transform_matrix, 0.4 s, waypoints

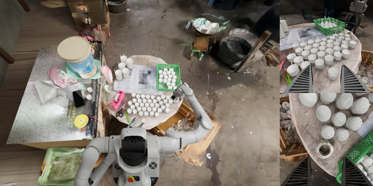R 546 -428 106, 26 -13 -96, 78 61 13, 87. L 276 -33 137, 74 -42 -52, -50 -87 -1, 78. Camera -134 -23 1453, 47 -1 -88, -1 -100 1
right matrix: -0.567 0.781 0.263 0.546 0.781 0.611 -0.131 -0.428 -0.263 0.131 -0.956 0.106; gripper: 0.087
left matrix: 0.449 -0.501 0.740 0.276 -0.267 -0.866 -0.423 -0.033 0.853 -0.007 -0.523 0.137; gripper: 0.078

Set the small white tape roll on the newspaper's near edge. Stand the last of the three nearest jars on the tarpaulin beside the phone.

right matrix: -0.565 0.784 0.258 0.546 0.786 0.606 -0.120 -0.428 -0.251 0.135 -0.959 0.106; gripper: 0.088
left matrix: 0.450 -0.449 0.772 0.285 -0.224 -0.893 -0.390 -0.071 0.864 0.003 -0.503 0.094; gripper: 0.080
